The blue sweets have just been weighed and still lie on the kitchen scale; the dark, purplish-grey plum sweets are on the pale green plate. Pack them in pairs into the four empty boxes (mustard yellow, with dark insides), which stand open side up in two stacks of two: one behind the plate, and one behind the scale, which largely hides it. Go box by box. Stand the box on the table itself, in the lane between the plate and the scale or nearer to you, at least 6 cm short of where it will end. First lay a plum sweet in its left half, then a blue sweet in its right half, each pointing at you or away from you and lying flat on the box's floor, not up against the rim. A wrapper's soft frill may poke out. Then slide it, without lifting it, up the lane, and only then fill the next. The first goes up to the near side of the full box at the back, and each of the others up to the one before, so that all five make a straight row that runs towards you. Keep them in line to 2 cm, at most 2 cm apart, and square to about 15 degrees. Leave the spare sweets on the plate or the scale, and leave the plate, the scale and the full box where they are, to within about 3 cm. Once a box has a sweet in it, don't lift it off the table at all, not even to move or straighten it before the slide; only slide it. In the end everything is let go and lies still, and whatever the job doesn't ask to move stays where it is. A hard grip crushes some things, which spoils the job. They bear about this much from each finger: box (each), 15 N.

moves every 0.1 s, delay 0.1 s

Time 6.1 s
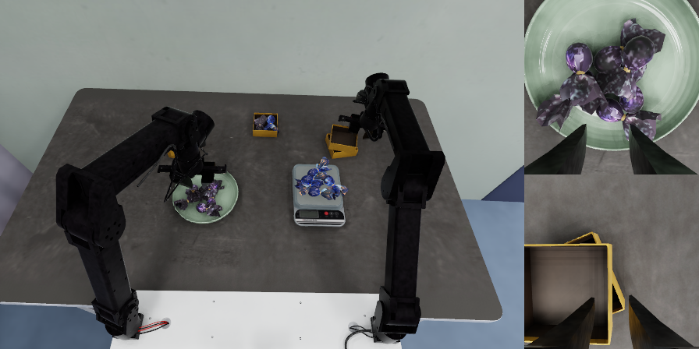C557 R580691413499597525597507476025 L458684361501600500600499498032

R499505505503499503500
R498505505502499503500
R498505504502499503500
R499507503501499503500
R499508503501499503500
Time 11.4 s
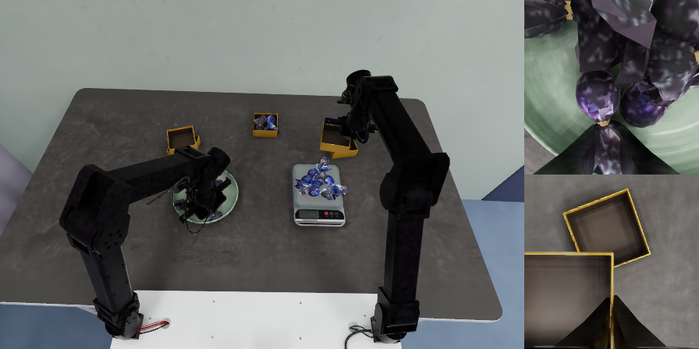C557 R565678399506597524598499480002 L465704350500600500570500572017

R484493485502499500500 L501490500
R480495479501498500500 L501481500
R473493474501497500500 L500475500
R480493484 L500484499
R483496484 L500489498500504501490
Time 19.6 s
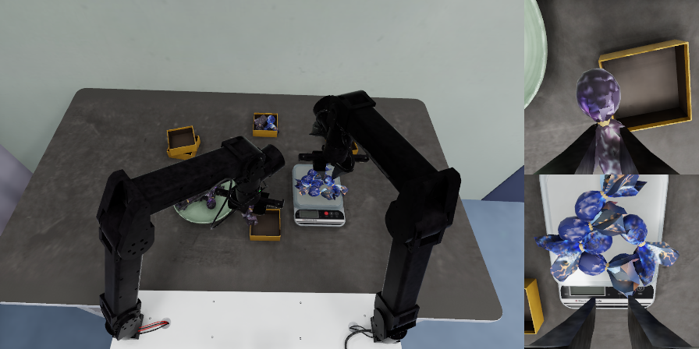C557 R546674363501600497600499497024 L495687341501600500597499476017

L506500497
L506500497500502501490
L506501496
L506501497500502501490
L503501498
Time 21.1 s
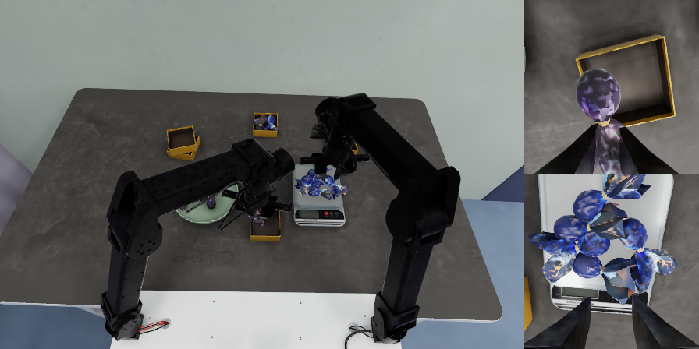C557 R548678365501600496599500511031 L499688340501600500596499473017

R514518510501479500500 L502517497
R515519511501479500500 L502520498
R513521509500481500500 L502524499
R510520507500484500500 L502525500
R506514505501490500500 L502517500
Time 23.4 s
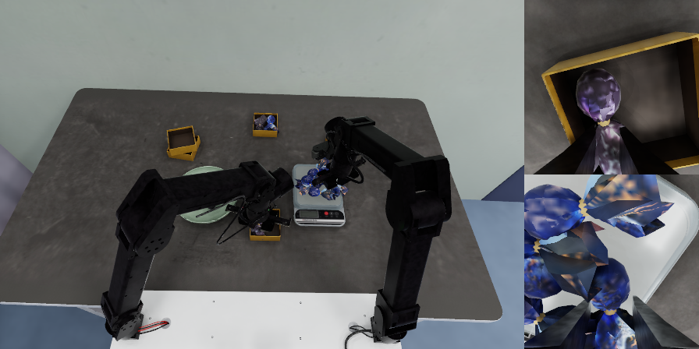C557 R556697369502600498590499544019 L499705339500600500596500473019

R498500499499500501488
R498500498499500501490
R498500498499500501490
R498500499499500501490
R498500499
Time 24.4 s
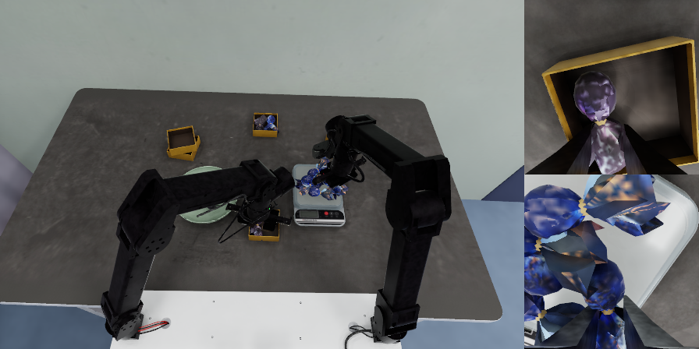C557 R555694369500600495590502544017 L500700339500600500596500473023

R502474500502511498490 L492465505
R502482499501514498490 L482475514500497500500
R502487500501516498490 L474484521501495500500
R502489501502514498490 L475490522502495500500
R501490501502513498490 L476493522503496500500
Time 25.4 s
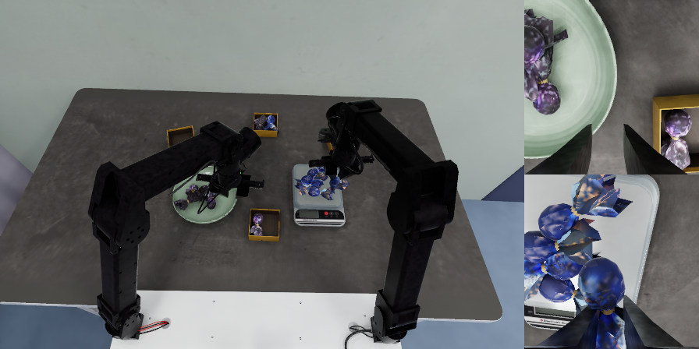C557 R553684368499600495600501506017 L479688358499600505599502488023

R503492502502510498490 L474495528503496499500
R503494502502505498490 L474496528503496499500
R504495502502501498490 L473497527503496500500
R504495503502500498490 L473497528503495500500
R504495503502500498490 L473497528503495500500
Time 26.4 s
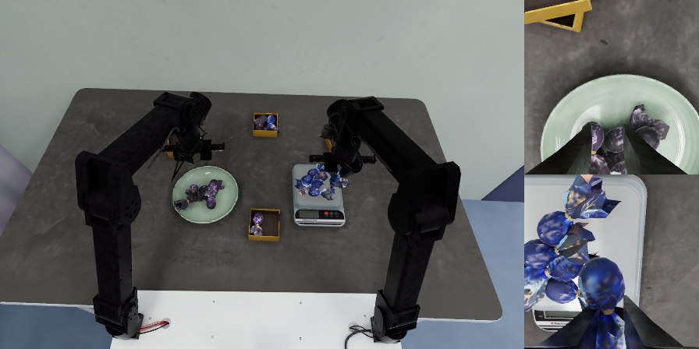C557 R553682368500600496600500498017 L452685385498599514600501507023

L473498526502495499500
L473498526502496499500
L474498526502496499500
L474497525502496499500
L476498523502496499500
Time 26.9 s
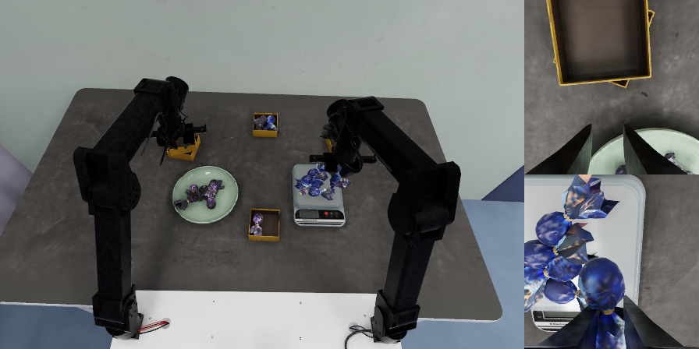C557 R554682368500600496600500498017 L439683398496598518599501517023

L485499515
L489500512501498499500
L490499512
L488500512501498499500
L489501509
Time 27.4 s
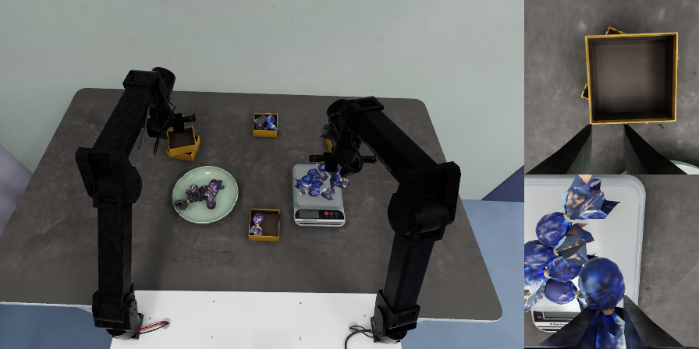C557 R554682368500600497600500498017 L431682405495598520598500521023

L492500508500499499500
L494500506
L495501505500499499500
L495501505
L495501506
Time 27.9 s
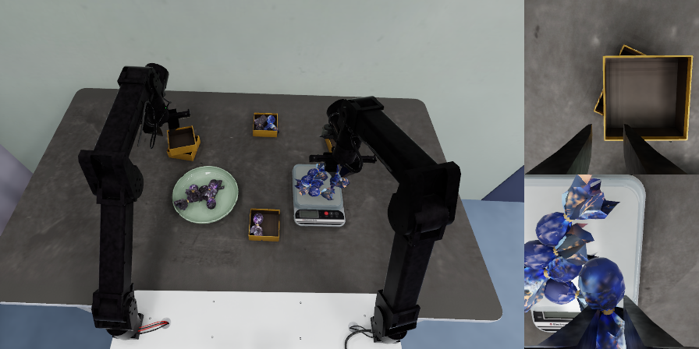C557 R554682368500600497600500498017 L428682409495598521597500524023

L495501505500499499500
L497502502
hold
hold
hold
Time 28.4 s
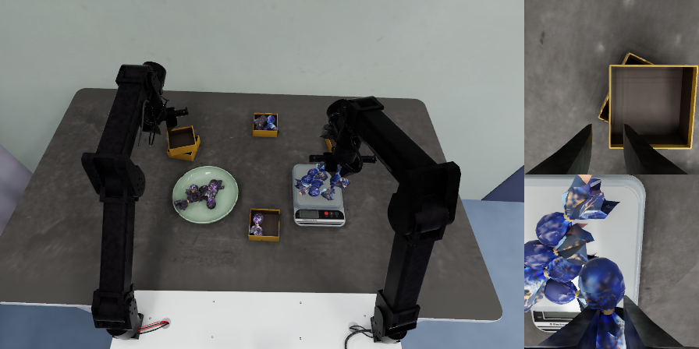C557 R554682368500600497600500498017 L427682410495598521597500525023

hold
hold
hold
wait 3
R488500493
R477501487500501500490
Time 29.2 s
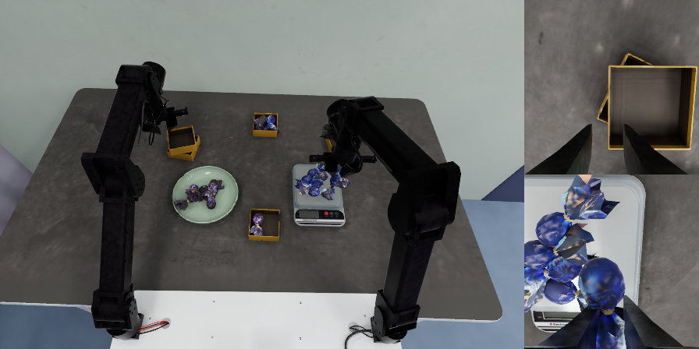C557 R553682368500600497600499497017 L427682410495598521597499525023

R467502482
R466502481500503500490
R469502481500504500490
R470503482500504500490
R469504482500504500490
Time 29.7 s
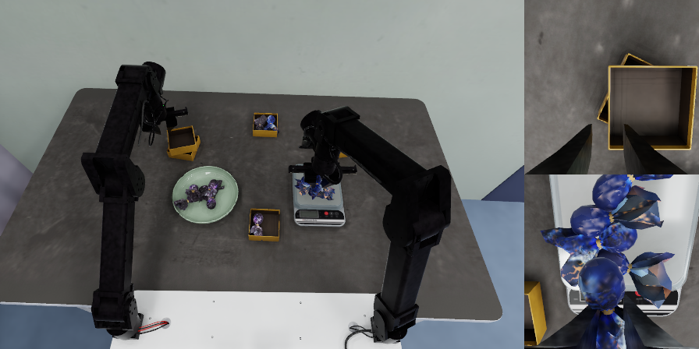C557 R537683359500600496600499497017 L427682410495598521597499525023

R469504482501504500490
R469506482501504499490
R469507482500504499490
R471509482500504499490
R472513482500503499490
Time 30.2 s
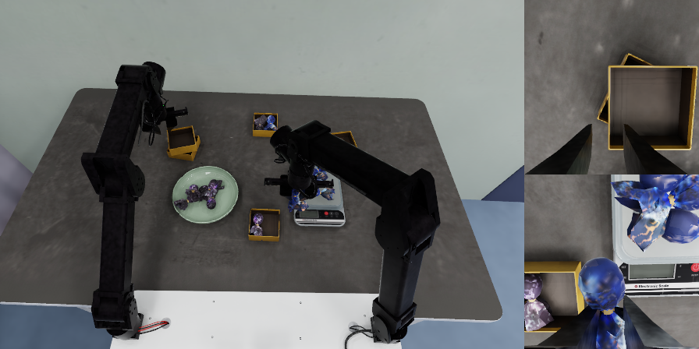C557 R522686350501600497600499493017 L427682410495598521597499525023

R472515483500503500490
R473516484500503500490
R478521487500503499490
R484525490500503499490
R492520494
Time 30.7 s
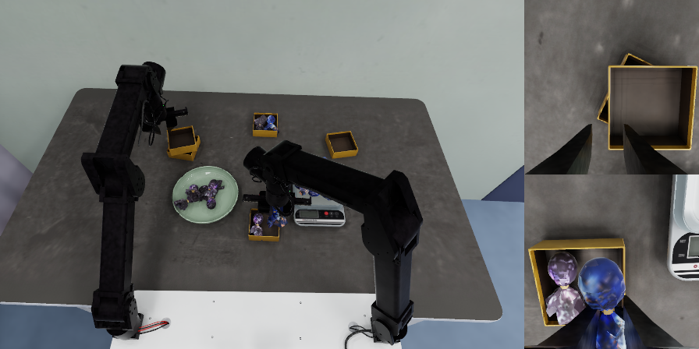C557 R509694342501600497600499492017 L427682410495598521597499525023

R497517499
R500516501
R501517500
R501514500
R501511500
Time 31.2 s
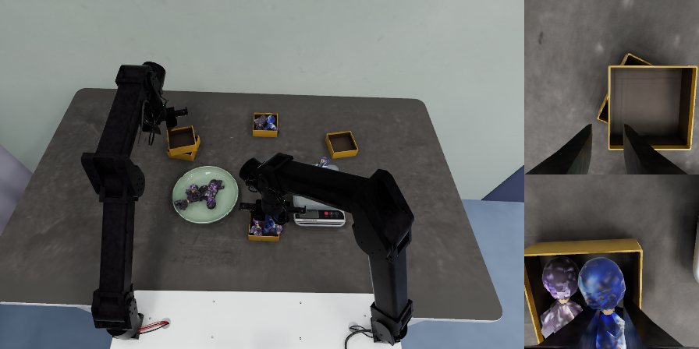C557 R508701342501600497600499491017 L427682410495598521597499525023

R502510500
R502510500
R502510500
R502509500
R502507500
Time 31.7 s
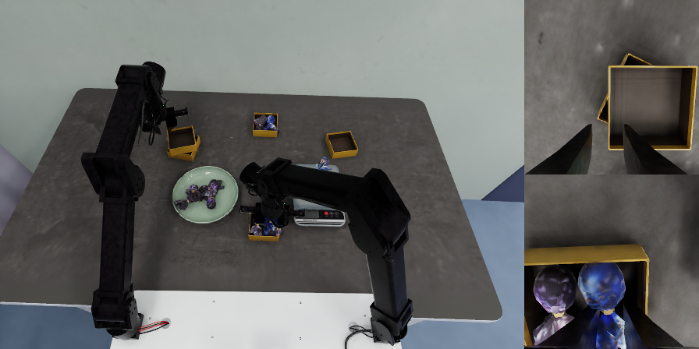C557 R508705342501600497600499491017 L427682410495598521597499525023

R502504500
R503502499
R503502499
R503502499
R502501500
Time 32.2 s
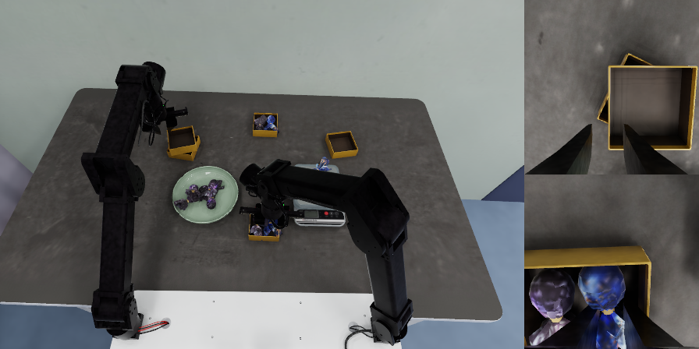C557 R508706342501600497600499491017 L427682410495598521597499525023

R502501500
hold
hold
R501501499500500500514
R501501499500500500506
hold
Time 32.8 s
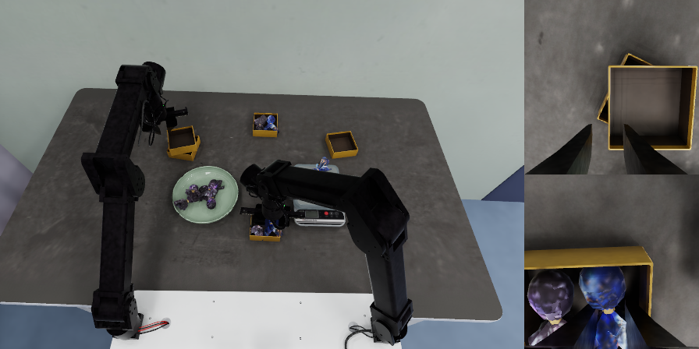C557 R509706342502600497599498490024 L427682410495598521597499525023

hold
hold
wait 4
R500487500
R500474500
R499468498
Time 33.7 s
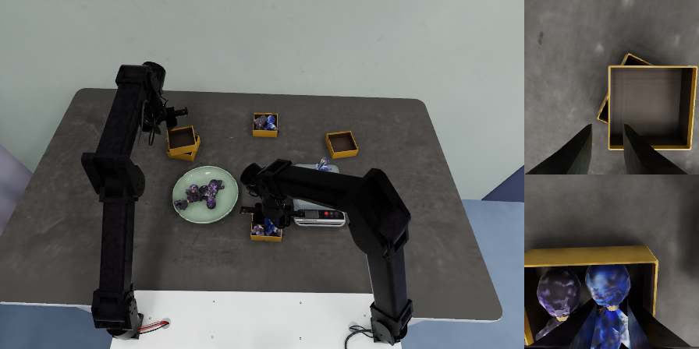C557 R509702342500600498599499490023 L427682410495598521597499525023

R499470494
R497481484505498498500 L500504501501500499500
R494489476512497498500 L500508501501500498500
R490497471516496498500 L500508504503500496500
R488501473518497499500 L500508505504500495500
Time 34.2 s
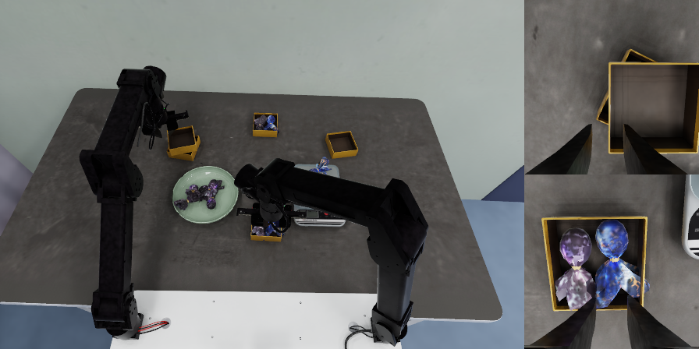C557 R507693334503599510600498494023 L427687409498598520597497525023

R492501485512498500500 L500504505503500496500
R494506492511499500500 L501507505503500496500
R496511493512500500500 L501512504503500495500
R495509493509499500500 L500509504502500496500
R496509500506500501500 L500503505503500497500
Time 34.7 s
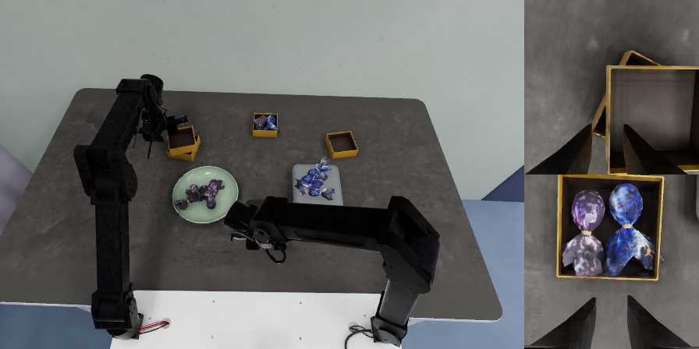C557 R504697326503596528600497498023 L426693410504598521596491525023

R498510505505501501500 L501502504503501498500
R499512504503500500500 L501503503
R499511503503500500500 L500500503502500498500
R499509502 L500499503
R499508503 L500499502
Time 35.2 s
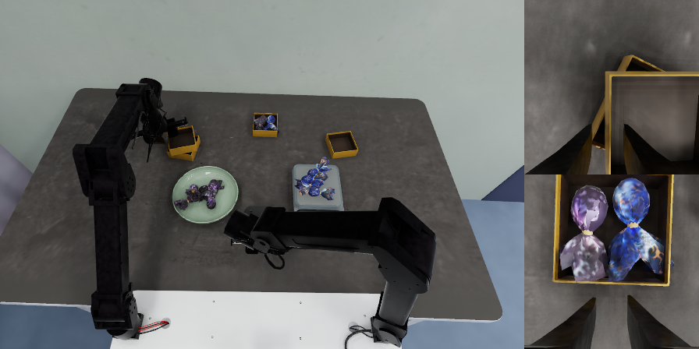C557 R504702328503594533600498497023 L426695411506597523596488525023

R498508502502500500500 L500500502
R499508502 L500501501501500498500
R500507502502499500500 L500501502
R499504501
L501497502
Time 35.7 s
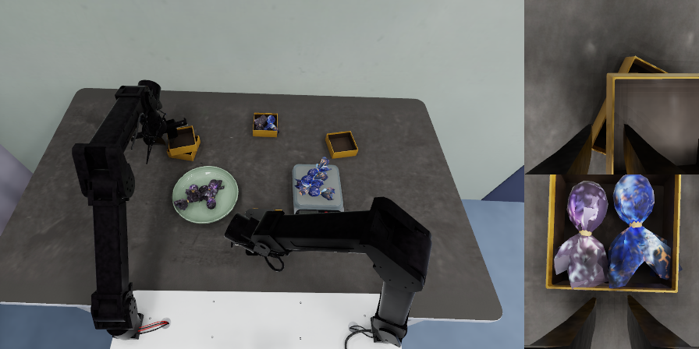C557 R504705328502594534600499497023 L426697411508597523596486525023

L501497501
L501497501
L501498501
L501498501
L500498500
L500498500
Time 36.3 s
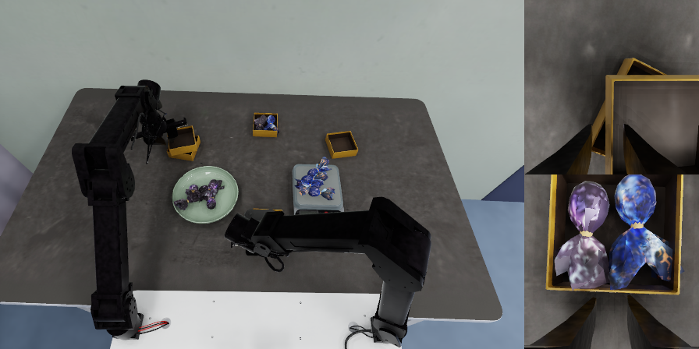C557 R504705328502594535600498497023 L426696412508597524596486525023

hold
hold
hold
R501499504501500500530 L500500500500500500482
R503499508500500500530 L500500500500500500482
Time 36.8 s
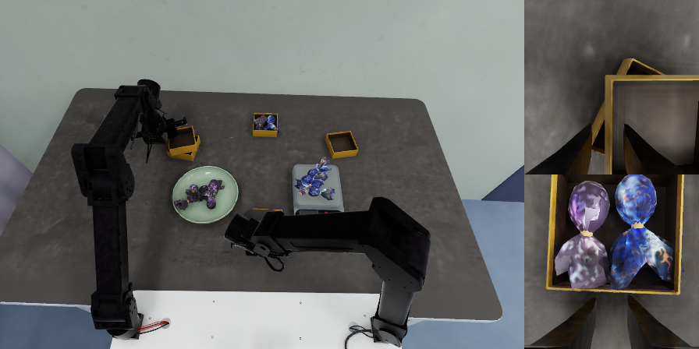C557 R504705329502594535600498498035 L426696412508597524596486525012

R502500512500500500518 L500500500500500500493
R501500513
R500500520
R500500528
R500500535 L501492499
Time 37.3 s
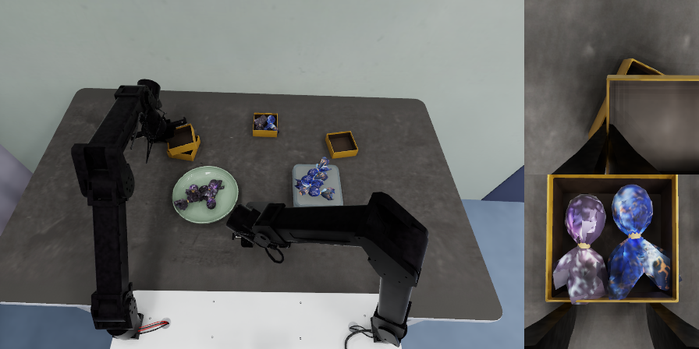C557 R505705338503593536600498497052 L426696412508597524596486525002

R499500535 L502484498
R499500534 L502479498500500501500
R499500534 L506477494498500506500
R500500535 L510476490497500511500
R501501535 L511479486496499513500
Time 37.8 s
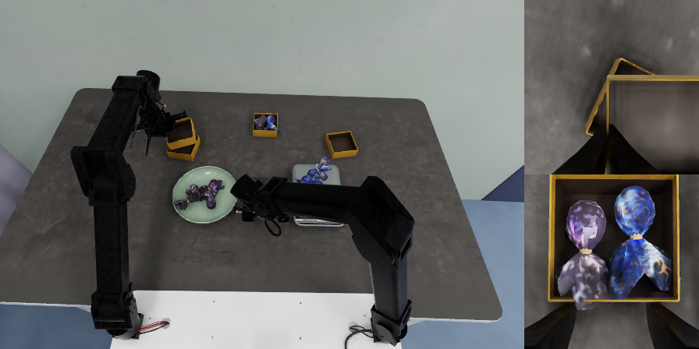C557 R505705356503593536600498497052 L429685411503597525597491523002

R500501535 L505490489496499508500
R500501535 L498499495497498504500
R500501535 L495504498498498502500
R501501535 L496503499
R501502535 L497502499
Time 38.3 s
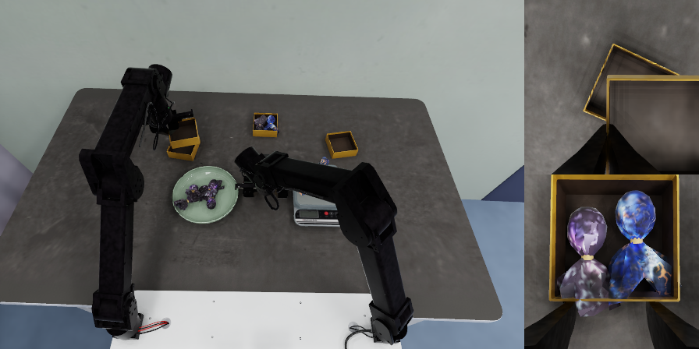C557 R505704374503593536600498497052 L431683408496598521597499523002

R501502535 L497501499
R500502535 L498501500
R500502534
R501503533
R501503533
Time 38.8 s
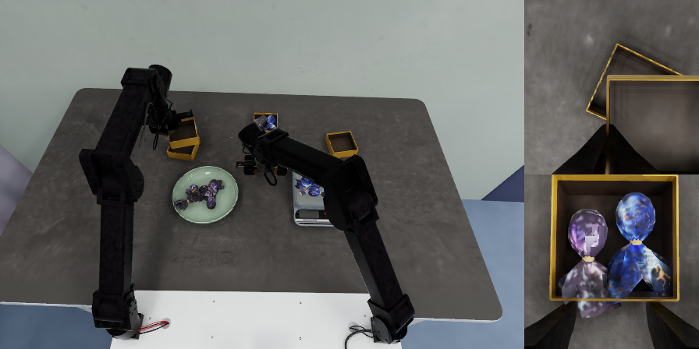C557 R505704393503593536600498497052 L430683408495598521597499524002

R501503533
R501504522
R501504511
R500504503
R499504499
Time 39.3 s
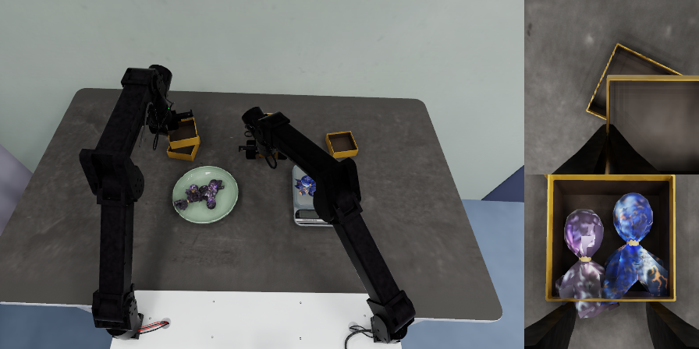C557 R506704404503593536600498497052 L430683408495598521597500524002

R498496491
R497489484500500501500
R496474487503500502500
R495463494506500502500
R498466497506501501500
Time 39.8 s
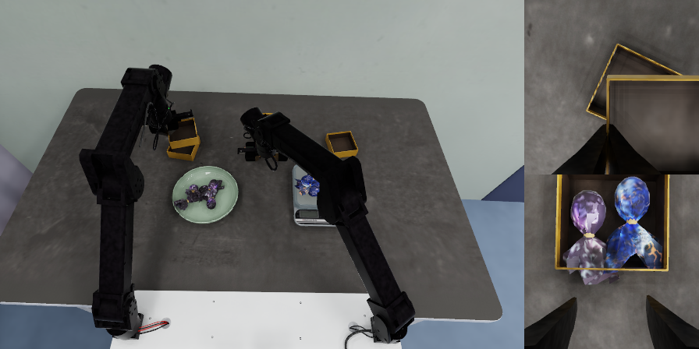C557 R505696399502593538600498499052 L430683408495598521597500524002

R500473497504501501500
R501479497503501501500
R500482496
R499485497502501500500
R500488497
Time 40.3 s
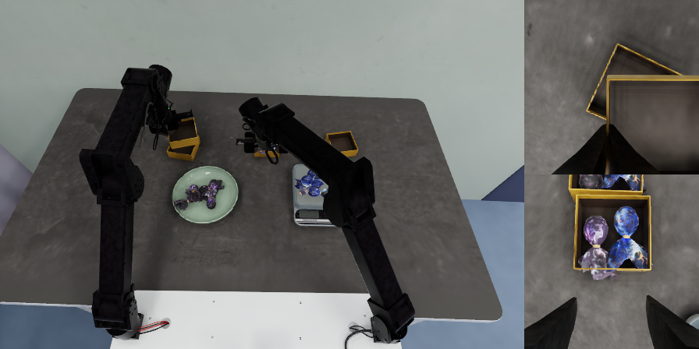C557 R505686398503590543600498498052 L430683408495598521597500524002

R500490498502500501500
R500490499
R499490500
R498491500501500501500
R499491499
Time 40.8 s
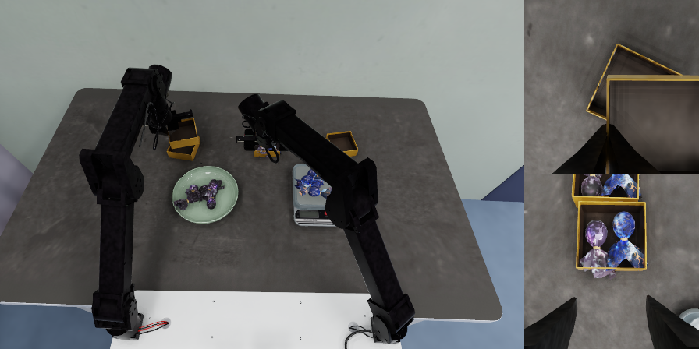C557 R506682397503589545600498497052 L430683408495598521597500524002

R499493499
R499496500
R499498500
hold
hold
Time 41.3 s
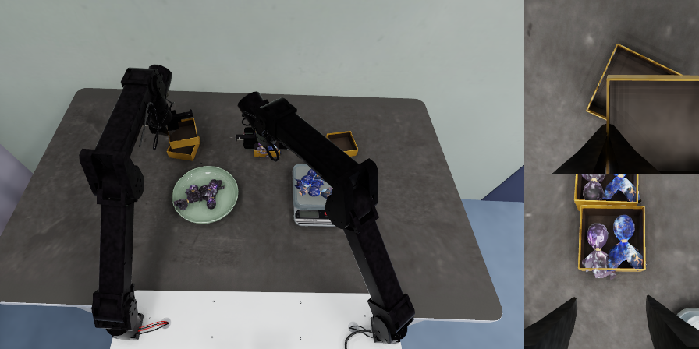C557 R506680397503589545600498498052 L430683408495598521597500524002

hold
R506500497498505502479 L509500490500501500500
R513500494496509503479 L519501480500502500500
R515500492494511503488 L528497476502503500500
R515500494494510504500 L529496477503504499500
R513501493494509504500 L527497476502503499500
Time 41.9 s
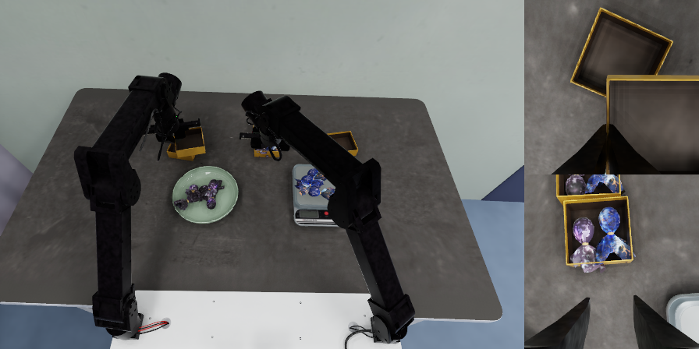C557 R510680395505591540599500486032 L439684398496598520598500520002

R507502495496506502500 L516498487
R507501495496506502500 L517497486502502500500
R510501495496507503500 L520499479
R512502493495508503500 L527498474501503500500
R509501496496506502500 L518497485
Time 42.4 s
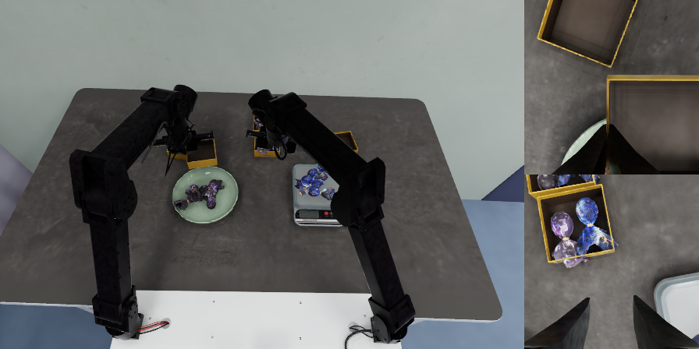C557 R515680393507594534597502475032 L450684388497598520599500516002

R508500495496506503500 L515498485502501500500
R509501494495507503500 L519498479502502500500
R511502493494509503500 L527497474501503500500
R509500496497506502500 L518497485
R508501495496506502500 L515499485501501500500
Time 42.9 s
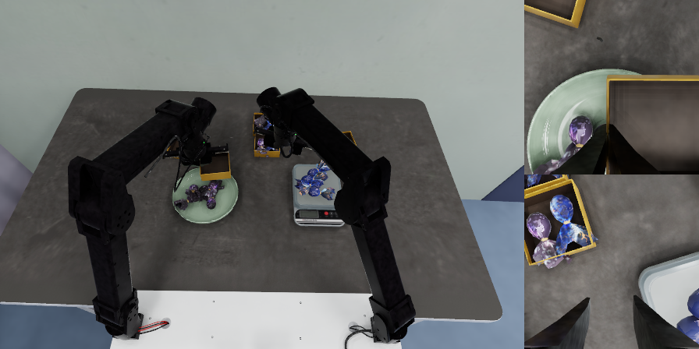C557 R520680391508596528594503465032 L459684379498598521599500512002

R509501494496507503500 L519499479501502500500
R512501493495509504500 L526498473501503499500
R509501496496506503500 L517498483
R508500495496506502500 L515498484501501500500
R509500494495507503500 L519499480501502500500
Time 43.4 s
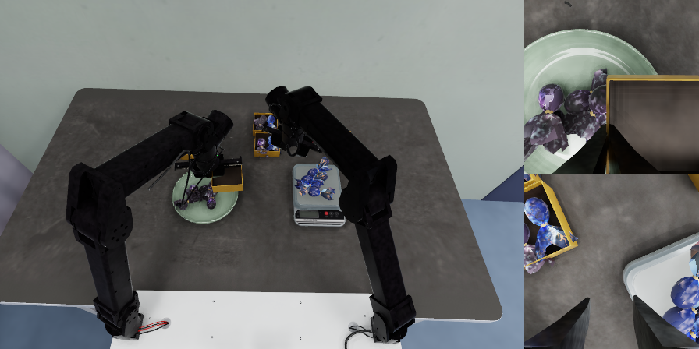C557 R524680390507597522589503455032 L468684369498598521600500509002

R512501493494508503500 L527499473501503500500
R509501495496506502500 L516498483
R509500495496506502500 L515499484501501500500
R509500493495507503500 L518500479
R511500492495509503500 L526501473501502500500
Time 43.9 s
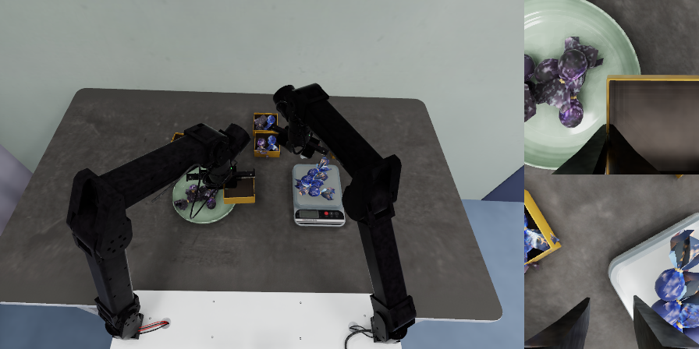C557 R528681387506599515584503446032 L479685359499598521600500504002

R509499495497507502500 L515499483
R508500494496506502500 L513502485502501500500
R510501493495507503500 L518505481502502500500
R512501492494509503500 L525508474501504499500
R516500492493511503500 L521516478
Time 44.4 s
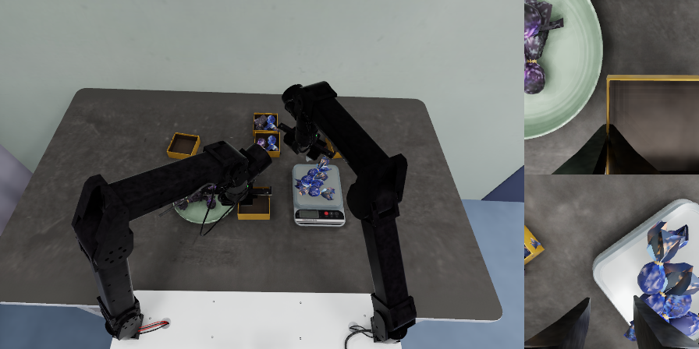C557 R533681386505600509577502436032 L489687348500598522600500499002

R515499491493511504500 L515521484501501500500
R512500492494508503500 L510518490
R508500493496506502500 L505516496
R506500493496505502500 L501516500
R505500494496505502500 L499516501
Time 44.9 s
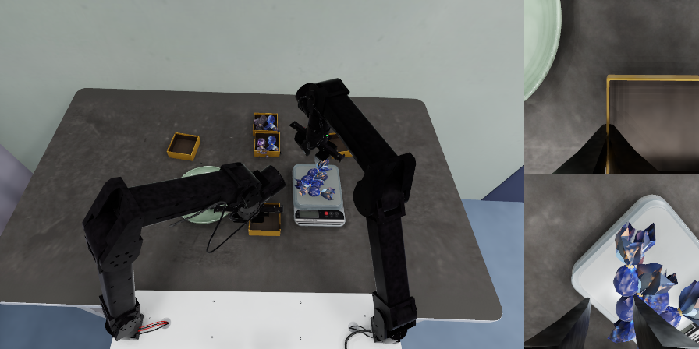C557 R538680384502600502569500427032 L494696343501598522600500498002

R505500495497504502500 L500512501
R504500496498503501500 L500510501
R503500497498503501500 L499508501
R503499497498503501500 L499507501
R503500496497503502500 L499507501
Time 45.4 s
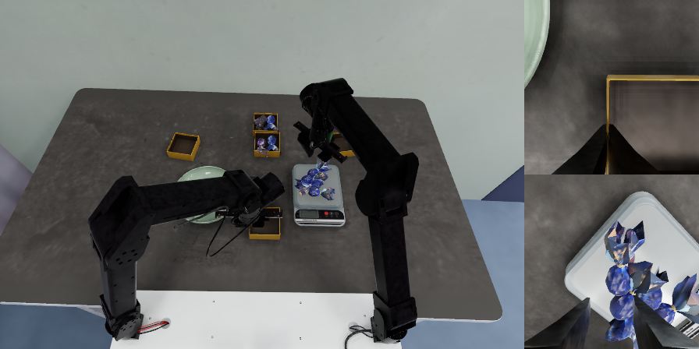C557 R540680383501600500565499424032 L494701343501598522600500498002

R503500496497502502500 L499508501
R503500497498502501500 L498506500
R502500497 L498503501
R500500497
R500500498
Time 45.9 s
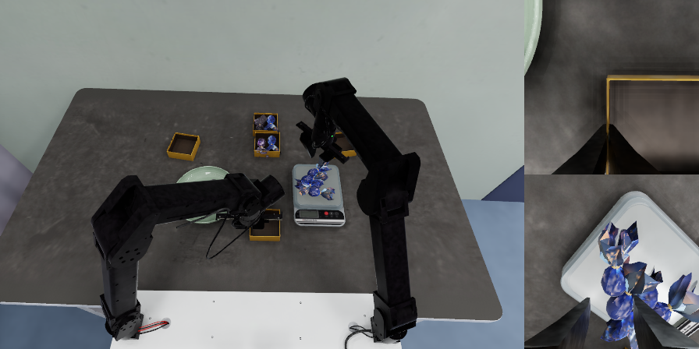C557 R541681382500600498563498423032 L494704343501598522600499498002

R500499498
R500499498
hold
hold
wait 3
L499500500500500501522
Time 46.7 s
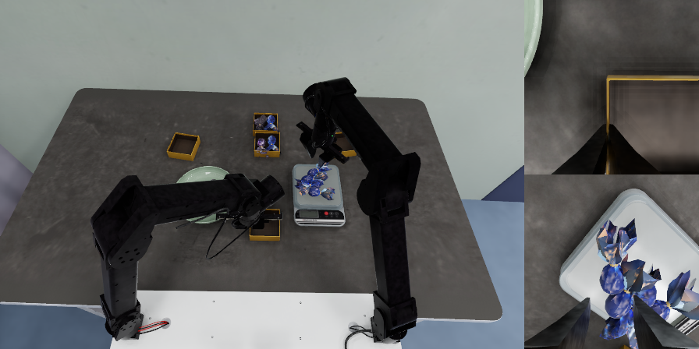C557 R541680382500600497563498422032 L494704343501597523600499498002

L499500500500500501522
L501500498499501500512
L502499499
L502499499
L502499499
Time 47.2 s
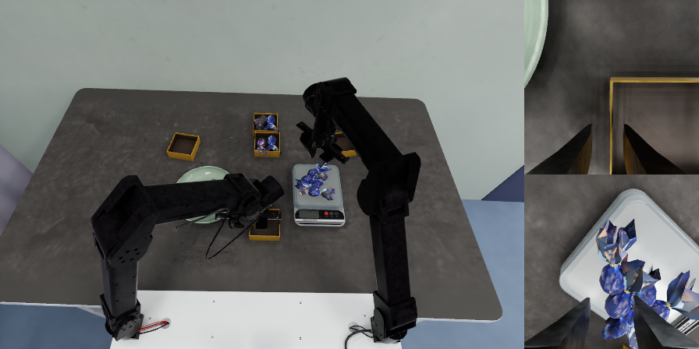C557 R541680382500600497563498422032 L493704343500597523600501498023

L502500499
L502486499
L501472499
L495466501500502500500
L489469502499503500500
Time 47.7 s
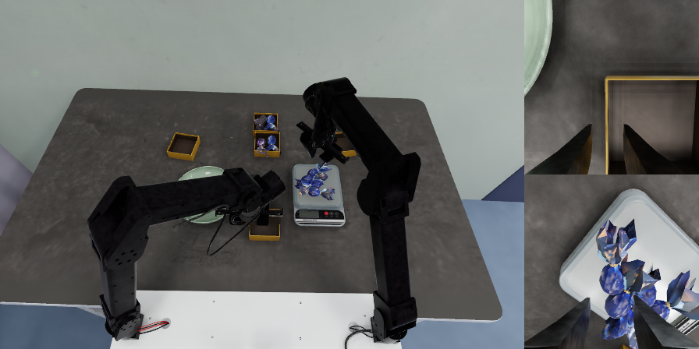C557 R541680382500600497563498422032 L494696344501597523600499497023

L479479504497510502500
L473486506496517503500
L467493509495521503500
L464497509495522503500
L477499505497514501500
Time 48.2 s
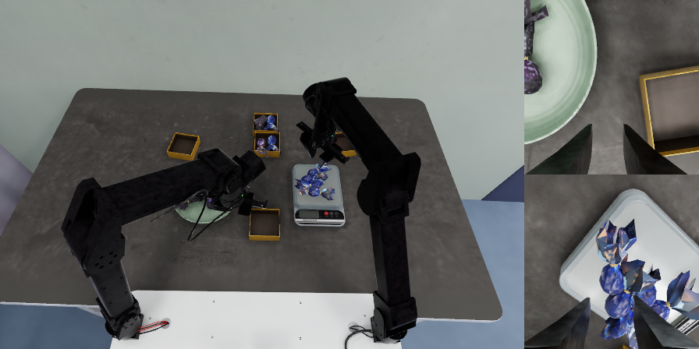C557 R541680382500600497563498422032 L480689347502599516597502475023

L479498504497515501500
L474498506496518501500
L465498510496520502500
L466499508496522502500
L467499508495523502500
